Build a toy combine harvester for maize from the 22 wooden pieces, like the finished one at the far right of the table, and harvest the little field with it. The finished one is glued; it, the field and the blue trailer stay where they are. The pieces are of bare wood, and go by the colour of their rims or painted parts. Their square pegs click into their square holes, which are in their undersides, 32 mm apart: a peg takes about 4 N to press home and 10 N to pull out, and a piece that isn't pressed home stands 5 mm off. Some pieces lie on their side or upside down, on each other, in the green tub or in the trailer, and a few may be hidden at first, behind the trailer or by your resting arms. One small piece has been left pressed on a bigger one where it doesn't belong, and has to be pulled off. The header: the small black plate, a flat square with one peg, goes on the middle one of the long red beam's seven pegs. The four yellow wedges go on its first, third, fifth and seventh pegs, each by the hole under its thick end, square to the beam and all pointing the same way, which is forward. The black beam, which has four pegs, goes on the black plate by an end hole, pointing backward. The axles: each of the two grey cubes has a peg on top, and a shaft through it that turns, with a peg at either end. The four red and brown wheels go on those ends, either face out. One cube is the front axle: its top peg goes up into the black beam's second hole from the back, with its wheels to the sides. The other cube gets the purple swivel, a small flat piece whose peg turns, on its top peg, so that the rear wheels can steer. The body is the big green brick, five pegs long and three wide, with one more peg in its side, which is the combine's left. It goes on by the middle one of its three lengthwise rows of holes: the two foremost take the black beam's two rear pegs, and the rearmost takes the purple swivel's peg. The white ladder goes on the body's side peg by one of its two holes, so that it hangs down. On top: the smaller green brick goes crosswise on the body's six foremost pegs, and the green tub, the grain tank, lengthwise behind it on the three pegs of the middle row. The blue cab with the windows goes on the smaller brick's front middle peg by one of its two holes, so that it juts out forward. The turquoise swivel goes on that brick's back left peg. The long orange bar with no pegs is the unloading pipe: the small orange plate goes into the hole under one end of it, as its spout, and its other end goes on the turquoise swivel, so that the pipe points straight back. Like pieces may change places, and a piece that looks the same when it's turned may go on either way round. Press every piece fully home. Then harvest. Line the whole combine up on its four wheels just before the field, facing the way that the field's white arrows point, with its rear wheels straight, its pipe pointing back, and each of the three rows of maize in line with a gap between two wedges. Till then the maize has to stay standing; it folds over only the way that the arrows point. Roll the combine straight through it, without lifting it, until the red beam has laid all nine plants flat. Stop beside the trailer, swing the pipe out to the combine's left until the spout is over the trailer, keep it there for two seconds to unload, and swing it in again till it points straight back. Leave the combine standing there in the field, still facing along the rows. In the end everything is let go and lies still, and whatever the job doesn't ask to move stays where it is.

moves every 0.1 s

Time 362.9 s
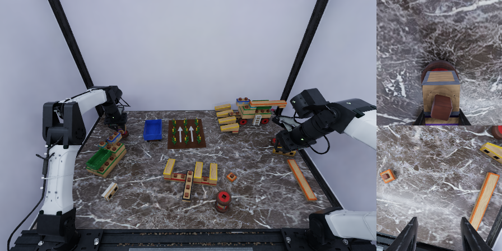C540 R580616357490591540597500526043 L407650421499599517600500509031

L498502496
L498502496
L498502496
L498502495
L499493498499500500490
L500485500500499500490
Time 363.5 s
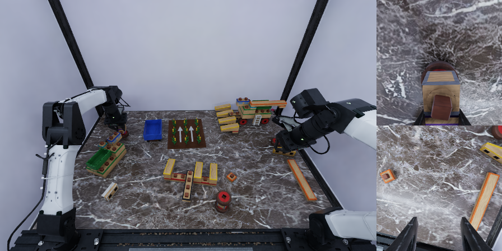C540 R580616357490591540597500526043 L407650422499598517600500509031

L500485501
L500485502
L499488505502502500490
L497491504501505500490
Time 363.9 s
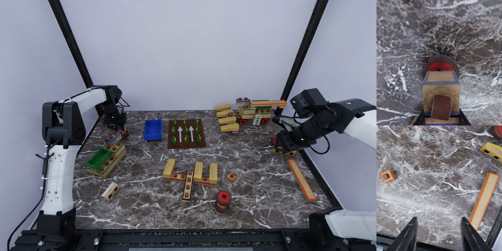C540 R580616357490591540597500526043 L407649420498599514600500508031

L496492504501508500490
L496493504501511500490
L498493505501509499490
L498494506502506499490
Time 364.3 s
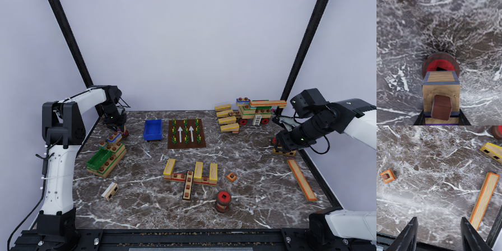C540 R580616357490591540597500526043 L407649419498599513600502501031

L498494507502503499490
L499494507502502499490
L499494507502501499490
L499494507502501499490
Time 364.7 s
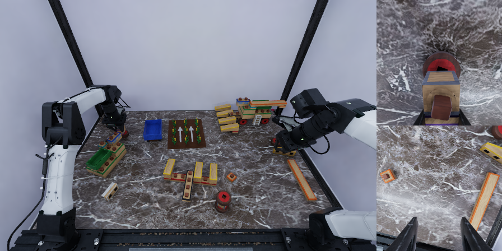C540 R580616357490591540597500526043 L406648419498599513600502499031

L499495507
L500498504
hold
L502502499
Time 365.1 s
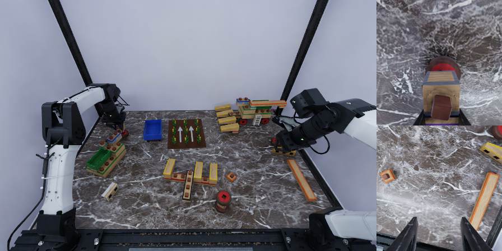C540 R580616357490591540597500526043 L406648420499599514600501499031

hold
hold
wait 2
L500501501501502499490
L500502501501504499490
